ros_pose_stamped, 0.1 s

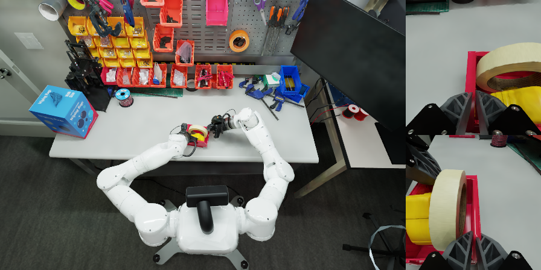R 550 -34 54, 17 77 -61, 98 -22 0, 3. L 512 82 69, 63 -15 -77, -23 -97 0, 2. Camera -119 27 1193, 49 -3 -87, -5 -100 0
right_pose: {position: {x: 0.5502, y: -0.0340, z: 0.0543}, orientation: {x: -0.701, y: -0.562, z: -0.343, w: 0.275}}
right_gripper: {position: 0.0026}
left_pose: {position: {x: 0.5115, y: 0.0818, z: 0.0691}, orientation: {x: 0.933, y: -0.108, z: 0.340, w: 0.041}}
left_gripper: {position: 0.0025}

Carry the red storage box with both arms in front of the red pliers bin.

right_pose: {position: {x: 0.5502, y: -0.0352, z: 0.0645}, orientation: {x: -0.702, y: -0.560, z: -0.342, w: 0.275}}
right_gripper: {position: 0.0000}
left_pose: {position: {x: 0.5115, y: 0.0816, z: 0.0793}, orientation: {x: 0.934, y: -0.109, z: 0.339, w: 0.040}}
left_gripper: {position: 0.0000}
